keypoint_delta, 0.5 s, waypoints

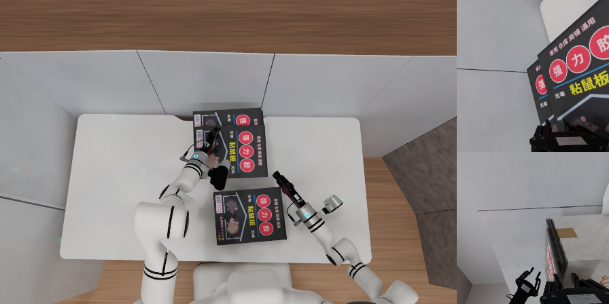R 164 1149 222, -61 1 79, 0 100 -1, 25. L -44 1102 358, 30 58 76, -19 82 -55, 25. Camera 1372, 0 97 26, 100 0 0

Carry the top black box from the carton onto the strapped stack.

R495499500500505500500496501 L377558407580417519572393486
